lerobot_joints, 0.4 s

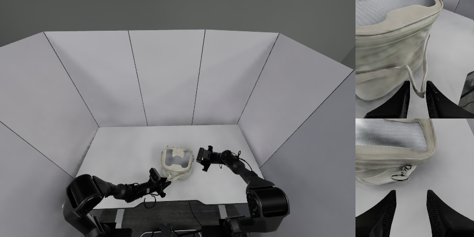R joints 4 86 -44 52 31 -111, 330 -191 134, 44 46 -77, 89 -36 30, 38. L joints -47 99 -23 19 -44 -16, 217 1 86, 41 -77 -49, -82 -54 17, 20. Camera -89 -34 904, 70 -3 -71, -3 -100 1
{"right_j1.pos": 4.2, "right_j2.pos": 86.5, "right_j3.pos": -43.7, "right_j4.pos": 52.3, "right_j5.pos": 31.0, "right_j6.pos": -111.1, "right_grip.pos": 38, "left_j1.pos": -46.7, "left_j2.pos": 99.4, "left_j3.pos": -23.3, "left_j4.pos": 19.3, "left_j5.pos": -43.6, "left_j6.pos": -16.5, "left_grip.pos": 20}

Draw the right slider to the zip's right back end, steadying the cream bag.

{"right_j1.pos": 4.2, "right_j2.pos": 87.4, "right_j3.pos": -44.3, "right_j4.pos": 52.9, "right_j5.pos": 36.6, "right_j6.pos": -109.9, "right_grip.pos": 38, "left_j1.pos": -46.5, "left_j2.pos": 99.7, "left_j3.pos": -23.9, "left_j4.pos": 19.7, "left_j5.pos": -43.4, "left_j6.pos": -16.7, "left_grip.pos": 8}
